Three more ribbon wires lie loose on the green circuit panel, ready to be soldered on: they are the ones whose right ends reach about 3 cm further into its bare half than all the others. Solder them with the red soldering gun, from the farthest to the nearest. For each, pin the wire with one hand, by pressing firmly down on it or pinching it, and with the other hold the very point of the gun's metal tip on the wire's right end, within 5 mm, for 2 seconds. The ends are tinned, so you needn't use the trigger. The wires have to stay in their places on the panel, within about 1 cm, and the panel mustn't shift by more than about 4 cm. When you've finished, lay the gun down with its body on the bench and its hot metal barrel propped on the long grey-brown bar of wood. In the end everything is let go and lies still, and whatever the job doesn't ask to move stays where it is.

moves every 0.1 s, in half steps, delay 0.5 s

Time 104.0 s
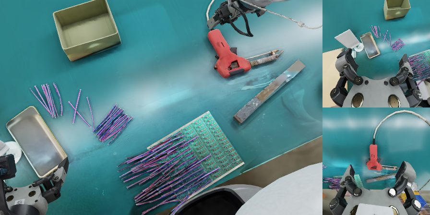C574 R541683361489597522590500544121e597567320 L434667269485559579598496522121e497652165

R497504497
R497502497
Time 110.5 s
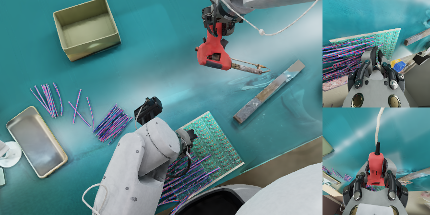C574 R532691360484597518599516500039e598580324 L515705288536590522577457547000e467654199

R502484482505532515490 L502508499
R505488477505534515490 L502508499
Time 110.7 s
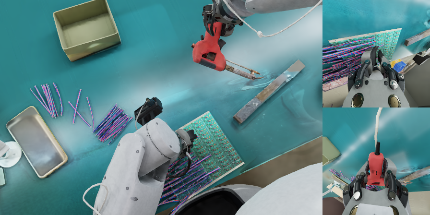C574 R531688359482595524596522485039e603580324 L516706288536590522577457547000e467654198

R505494471503534516490 L501508497
R506498468503532516490 L501506497
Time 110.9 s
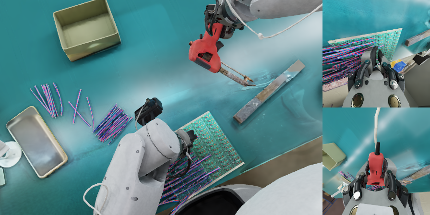C574 R531686357480594527592528473039e606580324 L516707288536590522577457547000e467654198

R507500466503532516490 L502506499
R509504463503532516490 L500506500
